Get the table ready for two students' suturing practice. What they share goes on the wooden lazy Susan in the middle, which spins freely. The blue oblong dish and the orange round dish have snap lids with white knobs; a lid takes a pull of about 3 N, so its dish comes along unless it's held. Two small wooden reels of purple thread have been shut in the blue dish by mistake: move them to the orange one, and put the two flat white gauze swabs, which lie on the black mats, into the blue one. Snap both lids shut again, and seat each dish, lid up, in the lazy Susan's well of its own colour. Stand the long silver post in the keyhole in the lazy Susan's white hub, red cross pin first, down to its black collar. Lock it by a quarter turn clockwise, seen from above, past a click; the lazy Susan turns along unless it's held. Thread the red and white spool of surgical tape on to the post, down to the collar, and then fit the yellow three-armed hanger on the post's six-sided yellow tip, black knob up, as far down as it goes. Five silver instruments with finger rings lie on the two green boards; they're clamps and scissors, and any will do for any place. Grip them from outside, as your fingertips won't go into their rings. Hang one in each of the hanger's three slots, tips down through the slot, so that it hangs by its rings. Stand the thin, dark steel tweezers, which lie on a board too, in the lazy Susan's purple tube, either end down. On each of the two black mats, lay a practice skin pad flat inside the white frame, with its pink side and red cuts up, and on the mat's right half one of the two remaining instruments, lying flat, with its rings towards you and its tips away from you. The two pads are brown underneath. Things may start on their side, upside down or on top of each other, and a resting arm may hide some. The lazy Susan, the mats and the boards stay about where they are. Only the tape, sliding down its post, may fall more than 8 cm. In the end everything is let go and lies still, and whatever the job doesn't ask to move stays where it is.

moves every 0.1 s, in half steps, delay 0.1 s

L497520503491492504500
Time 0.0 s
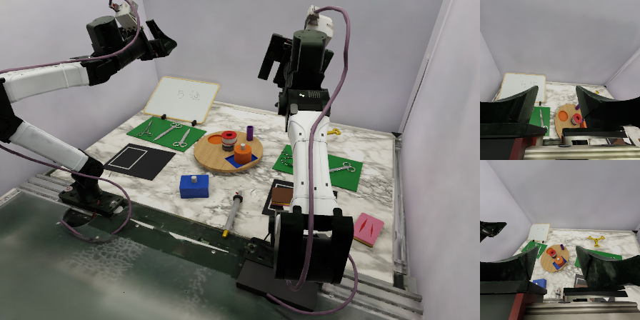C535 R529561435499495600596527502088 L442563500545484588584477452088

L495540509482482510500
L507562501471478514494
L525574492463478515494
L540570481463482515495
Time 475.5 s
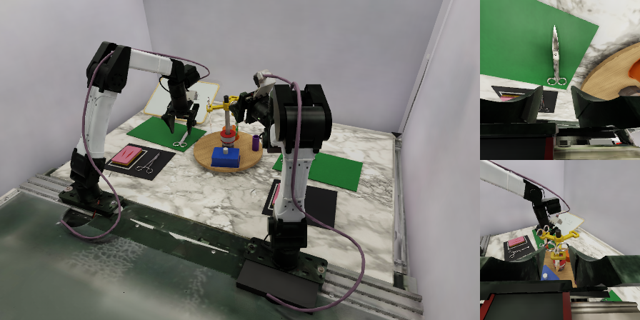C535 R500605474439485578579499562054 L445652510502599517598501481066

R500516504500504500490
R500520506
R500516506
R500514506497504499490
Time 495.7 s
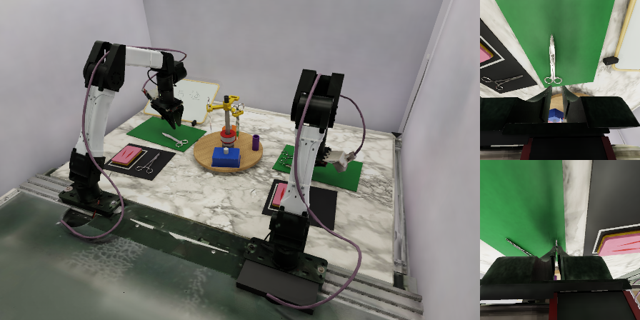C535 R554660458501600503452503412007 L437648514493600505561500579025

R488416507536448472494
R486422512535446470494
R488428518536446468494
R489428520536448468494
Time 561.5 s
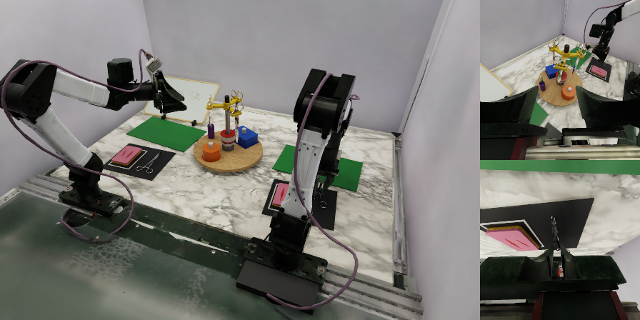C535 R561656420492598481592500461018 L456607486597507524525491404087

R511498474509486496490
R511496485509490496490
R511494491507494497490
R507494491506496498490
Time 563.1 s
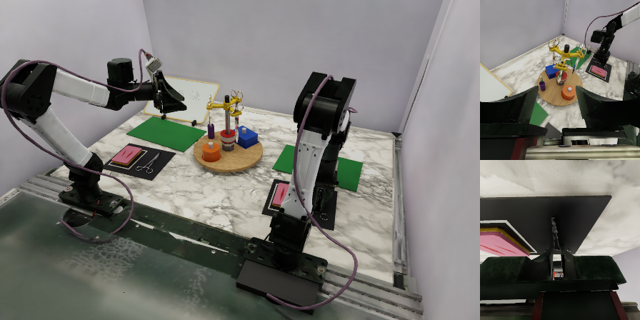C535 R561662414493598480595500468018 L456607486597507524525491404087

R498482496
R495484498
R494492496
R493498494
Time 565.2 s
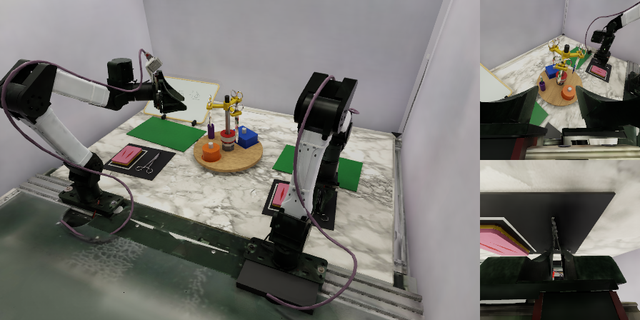C535 R561662413491598480595502468018 L456607486597507524525491404087

R505506513
R505506513
R505506513
R505506513
R504506514
R504506514
R503504512
R504502509
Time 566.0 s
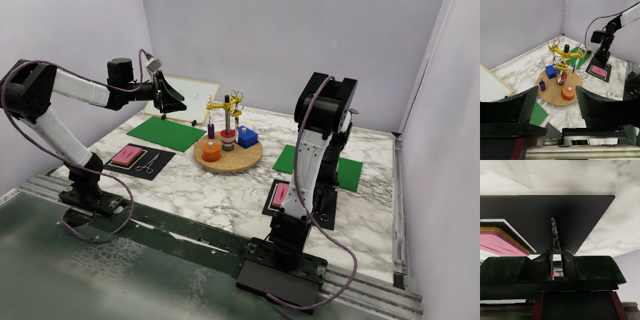C535 R561663414491598480595502468018 L456607486597507524525491404087

R504502509
R503502507
R502502506
R502502506
R502502506
R502502506
R502502506
R502502506
R502502504
R502502504
R502502504
R503502503
R503502503502500499514
R503502503502500499514
R503502503502500499513
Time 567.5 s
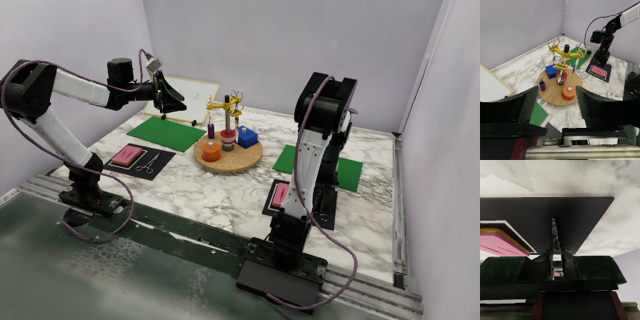C535 R560663414491598480595502468023 L456607486597507524525491404087

R506502500
R506502500
R506502500
R506502500
R503492497
R502482495497500499500
R500470494
R500456494
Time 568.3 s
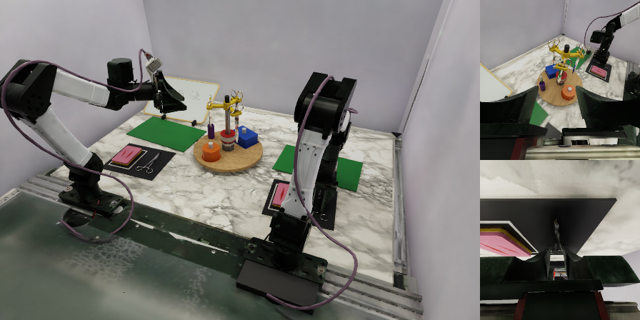C535 R560663415491598481595502468030 L456607486597507524525491404087

R498438496497500499500
R494422496500500500500
R493406494506502500500
R492396490513504499500
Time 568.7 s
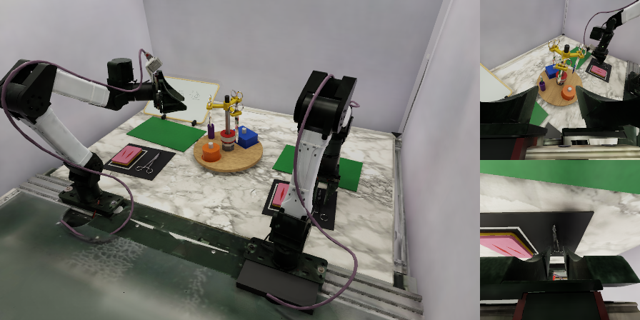C535 R564659421495599488595501468030 L456607486597507524525491404087

R487396484521504498540
R483402479524504496540
R480412472523504497540
R476428464520504500520
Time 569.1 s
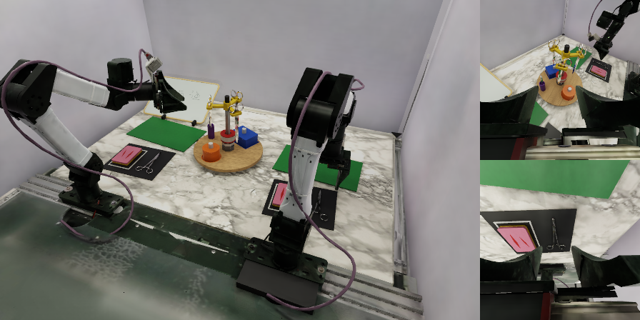C535 R566646425504600505594498467070 L456607486597507524525491404087

R471454456509504505515
R470472454503502507506
R471486456496502510500
R472494458489500511500
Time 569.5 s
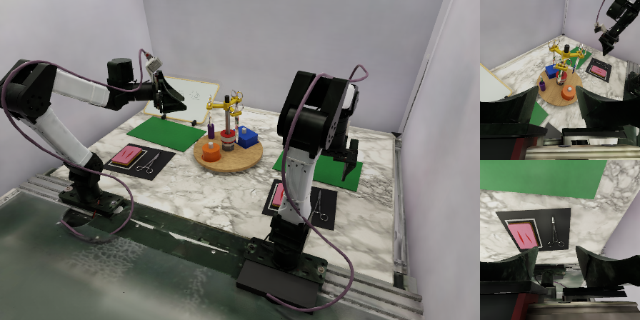C535 R566639425509598516594498466087 L456607486597507524525491404087

R472496460489500511500
R472496460488500512500
R472496460488500512500
R472496460488500512500
R473496461489500511500
R476498464489500511500
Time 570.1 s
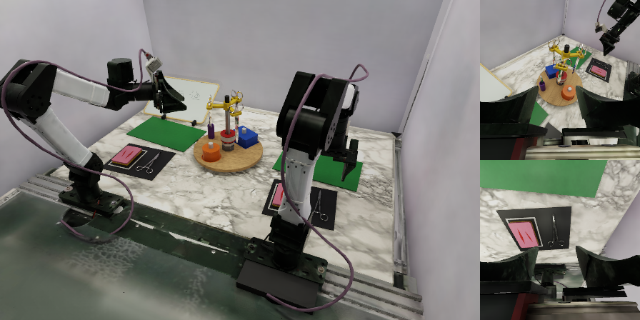C535 R566638424508598516594498466087 L456607486597507524525491404087

R481498471490500508500
R487500479492500506500
R491502489494500502500
R496502495
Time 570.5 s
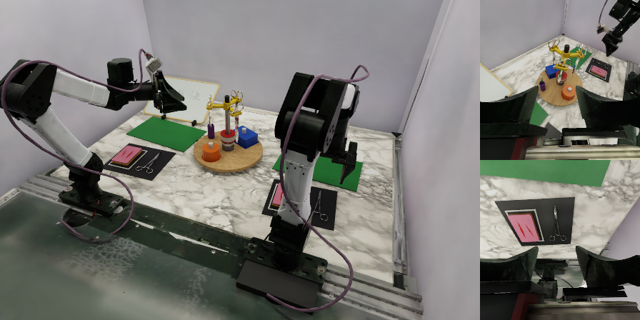C535 R563638420504599513594500465087 L456607486597507524525491404087

hold
hold
R502500504
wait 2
R503500503
R503500503
R503500503
R502500504
R502500504
R502500504
hold
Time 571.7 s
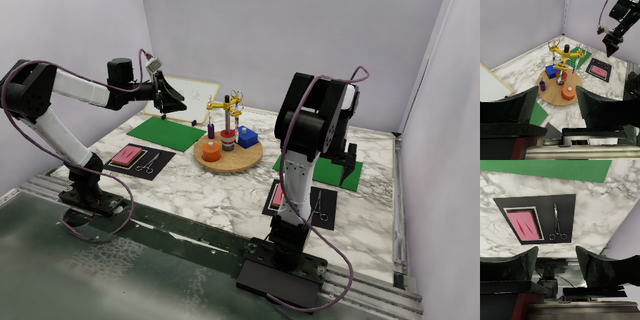C535 R563638419504599512594501465087 L456607486597507524525491404087

hold
hold
hold
hold
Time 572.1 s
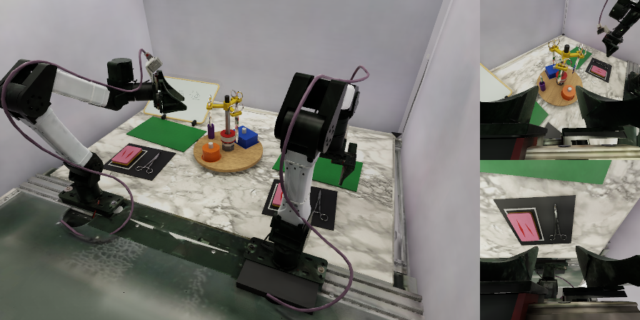C535 R563638420504599512594501465087 L456607486597507524525491404087

hold
hold
hold
hold
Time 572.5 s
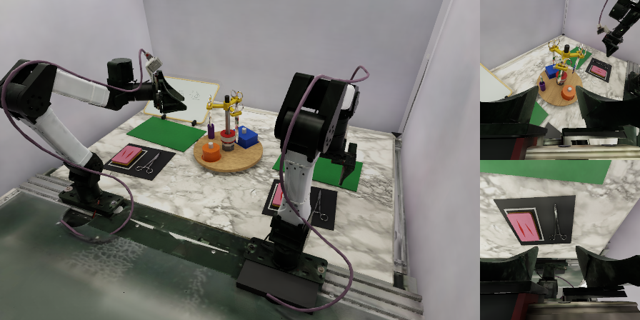C535 R563638420504599512594501465087 L456607486597507524525491404087

done
